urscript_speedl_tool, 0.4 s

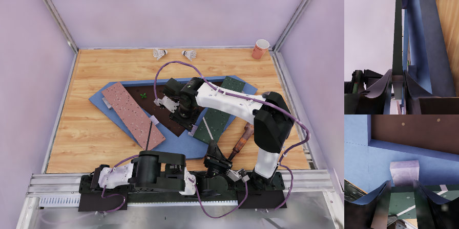R 77 748 339, -8 100 5, 49 0 87, 32. L 173 762 261, 39 6 92, 2 100 -7, 13. Camera 838, 0 89 46, 100 0 0

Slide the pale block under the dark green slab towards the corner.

speedl(in_tool([0.000, 0.000, 0.001, 0.00, 0.00, 0.00]), a=5) # right
rq_move(162) # right
speedl(in_tool([0.002, -0.003, 0.000, 0.01, -0.01, 0.00]), a=5) # left
rq_move(255) # left
